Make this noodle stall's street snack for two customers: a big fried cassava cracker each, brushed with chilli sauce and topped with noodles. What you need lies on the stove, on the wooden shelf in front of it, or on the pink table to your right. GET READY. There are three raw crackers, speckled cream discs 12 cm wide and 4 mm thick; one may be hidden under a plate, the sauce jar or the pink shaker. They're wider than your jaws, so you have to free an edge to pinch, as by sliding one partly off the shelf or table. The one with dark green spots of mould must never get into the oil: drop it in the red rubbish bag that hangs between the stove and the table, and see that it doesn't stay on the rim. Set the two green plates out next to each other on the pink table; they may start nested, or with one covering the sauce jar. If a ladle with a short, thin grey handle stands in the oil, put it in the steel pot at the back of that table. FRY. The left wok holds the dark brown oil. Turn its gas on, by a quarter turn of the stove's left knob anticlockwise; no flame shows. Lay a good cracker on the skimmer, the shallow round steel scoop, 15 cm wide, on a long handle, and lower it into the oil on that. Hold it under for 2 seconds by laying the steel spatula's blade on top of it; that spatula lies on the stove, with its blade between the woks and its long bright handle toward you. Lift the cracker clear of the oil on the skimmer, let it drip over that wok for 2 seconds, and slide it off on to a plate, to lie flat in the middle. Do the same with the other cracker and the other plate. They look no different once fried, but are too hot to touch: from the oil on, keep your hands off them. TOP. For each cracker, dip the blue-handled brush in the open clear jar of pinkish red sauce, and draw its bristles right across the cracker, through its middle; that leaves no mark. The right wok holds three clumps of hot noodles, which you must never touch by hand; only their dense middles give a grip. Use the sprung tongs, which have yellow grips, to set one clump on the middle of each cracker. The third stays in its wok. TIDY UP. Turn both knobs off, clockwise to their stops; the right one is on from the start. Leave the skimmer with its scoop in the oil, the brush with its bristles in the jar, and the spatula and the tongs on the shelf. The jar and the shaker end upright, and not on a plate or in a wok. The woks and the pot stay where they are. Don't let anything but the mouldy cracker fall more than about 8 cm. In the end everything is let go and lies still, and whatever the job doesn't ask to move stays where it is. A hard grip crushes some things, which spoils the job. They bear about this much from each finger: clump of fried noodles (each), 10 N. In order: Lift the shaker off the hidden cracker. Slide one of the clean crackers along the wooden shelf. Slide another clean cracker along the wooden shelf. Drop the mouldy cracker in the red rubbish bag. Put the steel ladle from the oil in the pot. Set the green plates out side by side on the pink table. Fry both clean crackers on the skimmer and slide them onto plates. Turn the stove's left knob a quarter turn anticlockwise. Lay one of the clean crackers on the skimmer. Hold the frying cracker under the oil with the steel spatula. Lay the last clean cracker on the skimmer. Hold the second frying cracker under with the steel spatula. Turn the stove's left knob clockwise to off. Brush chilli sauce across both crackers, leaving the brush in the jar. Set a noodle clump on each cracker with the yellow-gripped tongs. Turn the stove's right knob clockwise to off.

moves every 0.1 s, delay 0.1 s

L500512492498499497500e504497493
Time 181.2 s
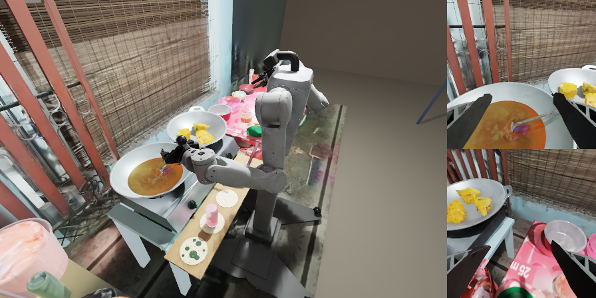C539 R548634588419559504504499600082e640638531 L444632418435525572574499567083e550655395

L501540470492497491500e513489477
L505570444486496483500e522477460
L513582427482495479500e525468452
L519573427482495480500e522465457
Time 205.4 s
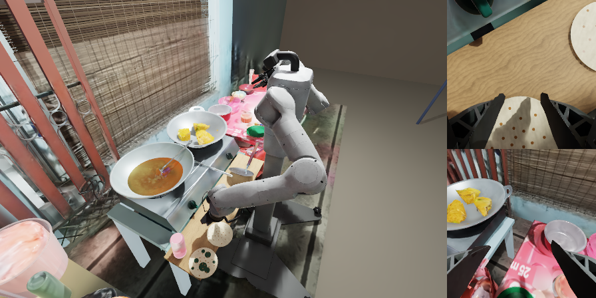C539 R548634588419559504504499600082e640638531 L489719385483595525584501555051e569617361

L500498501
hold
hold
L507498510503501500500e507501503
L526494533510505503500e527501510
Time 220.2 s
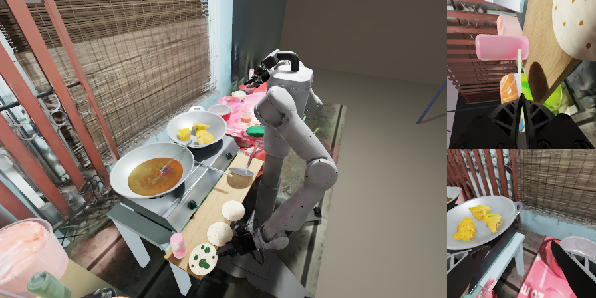C539 R533633583412547493496507600082e632643534 L492713343406524477524597506004e589630381

R454493480493492511500e475514511
R451491476492491511500e472514512
R448487472492491511500e470513513
R447484468493490510500e468512514
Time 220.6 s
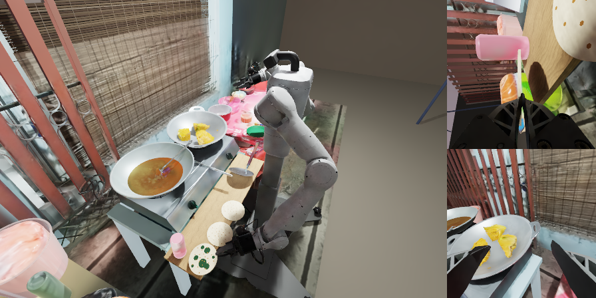C539 R514630575407531479484516597082e622649538 L492713343406524477524597506004e589630381

R447483462493488509500e466510515
R447480457493488509500e464508515
R448479453493487508500e462506515
R450478447494486507500e460504515
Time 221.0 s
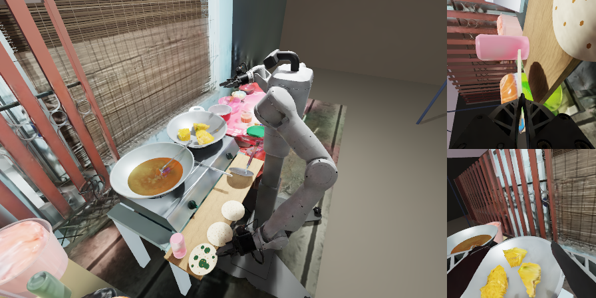C539 R493623559409516463467523591082e608652544 L492713343406524477524597506004e589630381

R452477443495486506500e460501515
R456477438496485504500e459498516
R461480435497485503500e459495516
R466483433499486501500e460492515
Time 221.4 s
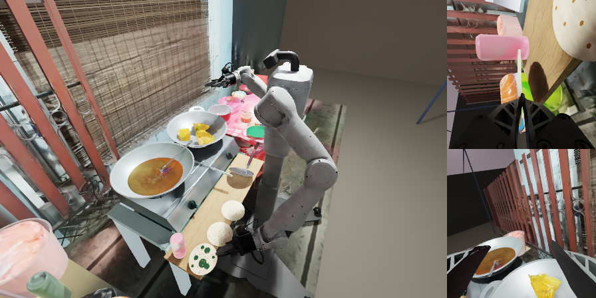C539 R475614535417507444448526581082e592652549 L492713343406524477524597506004e589630381

R471487431501486499500e460489515
R476491430503486498500e461486515
R481498431505487497500e462483515
R485505433507487496500e465481514
